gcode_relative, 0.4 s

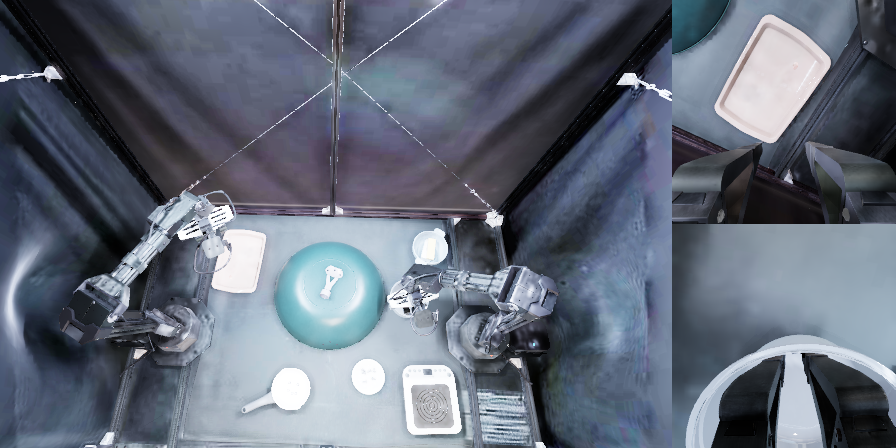R 78 -258 14, -28 -10 -96, -23 97 -4, 11. L 244 350 207, 2 0 -100, -48 88 -1, 36. Camera -213 4 1236, 44 -1 -90, 2 -100 2

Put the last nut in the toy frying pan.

T1 G91 G1 X0.8 Y0.1 Z1.1 A0.1 B0.0 C-0.2 S0.0
T2 G91 G1 X0.0 Y0.0 Z0.0 A0.0 B0.0 C0.0 S35.9
